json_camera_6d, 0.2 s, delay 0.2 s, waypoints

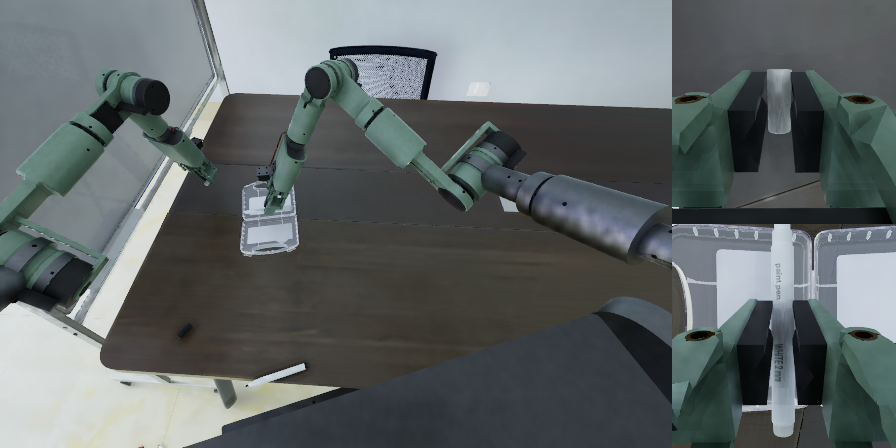R -161 -44 777, -41 60 69, -14 -79 60, 10. L -346 -127 862, 11 33 94, 92 31 -22, 12. Base. Head -17 53. Camera 677, 0 -61 -79
{"right": {"position": [-0.161, -0.044, 0.777], "rotation": [-0.903, -0.144, -0.405, -0.143, -0.787, 0.600], "gripper": 0.010}, "left": {"position": [-0.346, -0.127, 0.862], "rotation": [0.366, -0.890, 0.272, 0.924, 0.312, -0.222], "gripper": 0.012}, "base": [0.000, 0.000, 0.000], "head": [-0.289, 0.929]}

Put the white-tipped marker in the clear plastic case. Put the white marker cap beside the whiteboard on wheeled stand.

{"right": {"position": [-0.161, -0.034, 0.785], "rotation": [-0.902, -0.147, -0.405, -0.141, -0.788, 0.599], "gripper": 0.001}, "left": {"position": [-0.346, -0.127, 0.862], "rotation": [0.375, -0.886, 0.274, 0.919, 0.317, -0.233], "gripper": 0.000}, "base": [0.000, 0.000, 0.000], "head": [-0.287, 0.925]}
